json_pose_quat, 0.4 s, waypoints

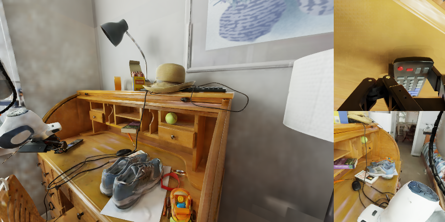R 444 381 22, 40 30 -87, -61 80 0, 52. Camera 311 -596 437, 78 59 -19, 61 -80 1
{"arm": {"position": [0.444, 0.381, 0.022], "rotation": [0.246, -0.309, 0.915, 0.081], "gripper": 0.052}}

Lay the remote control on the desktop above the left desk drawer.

{"arm": {"position": [0.453, 0.395, 0.011], "rotation": [0.261, -0.309, 0.910, 0.090], "gripper": 0.012}}
